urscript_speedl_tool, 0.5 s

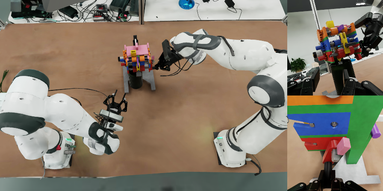R 82 976 609, -67 73 -8, -11 1 99, 17. L -136 958 422, 34 -15 93, 92 26 -30, 44. Camera 1172, 0 92 39, 100 0 0

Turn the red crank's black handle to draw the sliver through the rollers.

speedl(in_tool([0.012, 0.033, -0.012, 0.00, 0.00, 0.00]), a=5) # right
rq_move(255) # right
speedl(in_tool([0.000, 0.000, 0.000, 0.00, 0.00, 0.00]), a=5) # left
rq_move(119) # left
